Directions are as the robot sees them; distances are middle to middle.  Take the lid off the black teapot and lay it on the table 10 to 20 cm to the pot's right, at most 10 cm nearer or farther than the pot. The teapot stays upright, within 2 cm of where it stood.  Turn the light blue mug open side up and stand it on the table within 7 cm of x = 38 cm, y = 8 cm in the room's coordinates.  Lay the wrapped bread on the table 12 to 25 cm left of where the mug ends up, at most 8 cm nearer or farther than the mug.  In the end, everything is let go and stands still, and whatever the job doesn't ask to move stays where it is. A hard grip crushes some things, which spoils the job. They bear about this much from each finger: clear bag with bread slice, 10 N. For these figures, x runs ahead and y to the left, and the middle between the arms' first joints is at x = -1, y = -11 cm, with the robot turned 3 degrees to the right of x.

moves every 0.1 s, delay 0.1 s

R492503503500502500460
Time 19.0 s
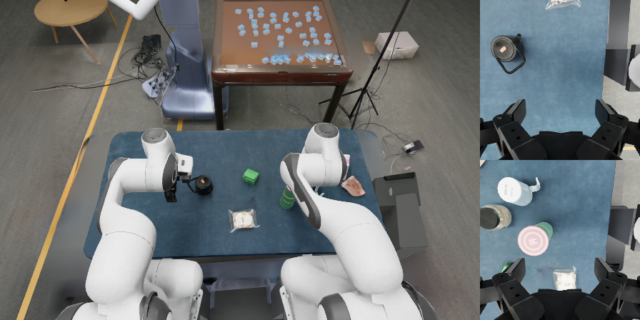C557 R561741370500600501503501400085e564656251 L438743366499600497499497400085e438657249

R484506506500504500460
R466513514500507500460
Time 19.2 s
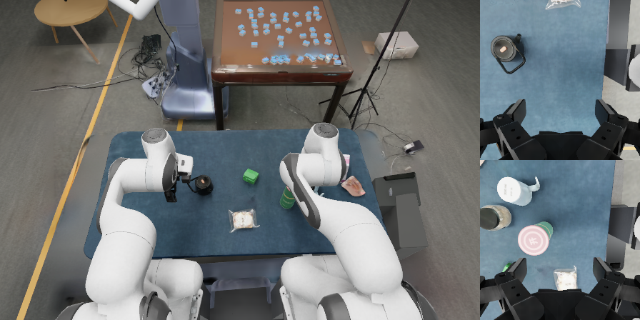C557 R559742370500600501501501400077e563656251 L438743366499600497499497400085e438657249

R455518519500510500460
R445521523500512500460
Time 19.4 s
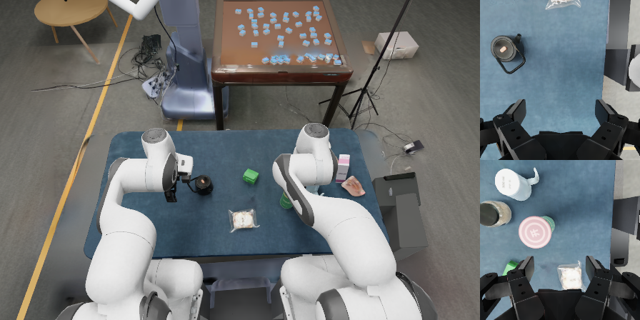C557 R552745373500600501495501400060e563654255 L438743366499600497499497400085e438657249

R443521523500513500463
R443521523500513500472
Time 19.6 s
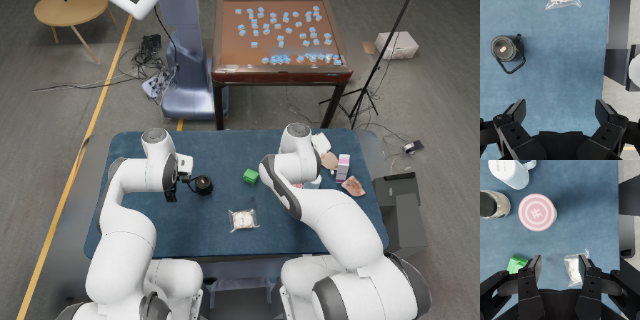C557 R540749377500600501485501401042e561652263 L438743366499600497499497400085e438657249

R443521523499514500481
R443522524499514500489
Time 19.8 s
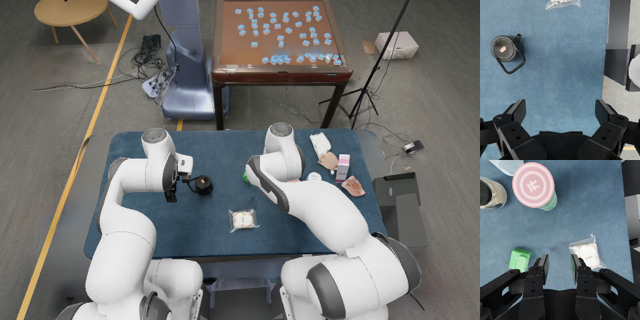C557 R528754381500600501476501403025e559650272 L438743366499600497499497400085e438657249

R443521525500513500500
R444521525500513500500
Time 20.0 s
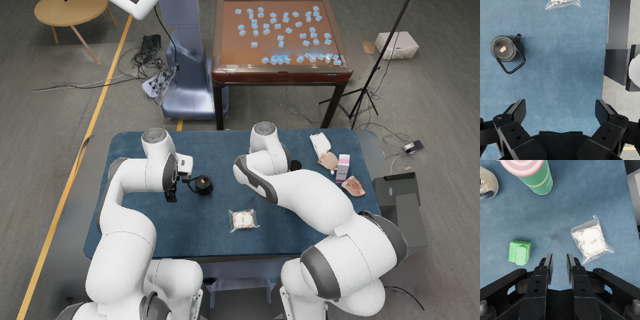C557 R519757384500600500468500405019e557649280 L438743366499600497499497400085e438657249

R444521524500513500500
R443522524500513500500
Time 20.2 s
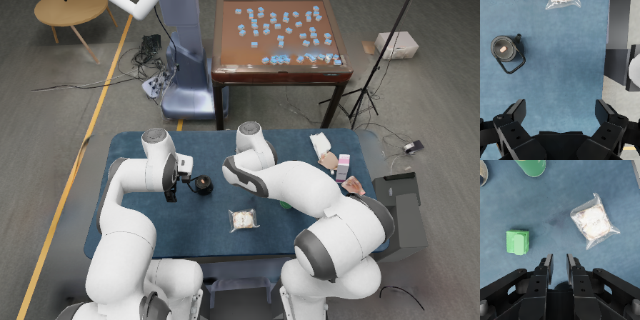C557 R505763390500600500457500410018e554649293 L438743366499600497499497400085e438657249

R443522524500514499500
R443522524500514499500
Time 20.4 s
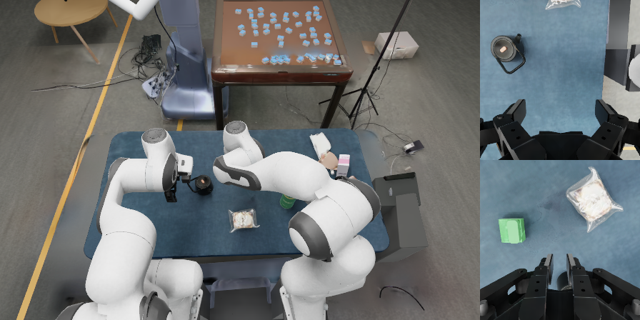C557 R493767394500600500448500415018e552652304 L438743366499600497499497400085e438657249

R443521525500513499500
R443521525500513500500
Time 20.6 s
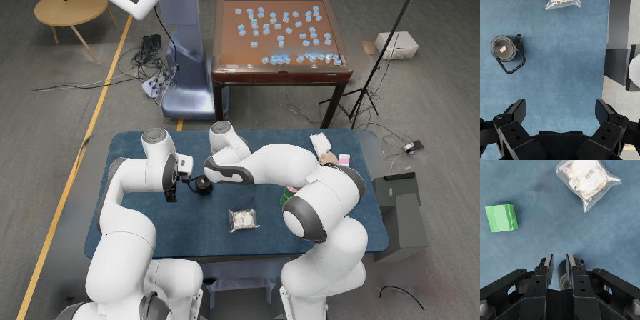C557 R481772398500600500440500420018e549656316 L438743366499600497499497400085e438657249

R467512514500507499500e489518531 Le500500500
R467512515500508499500
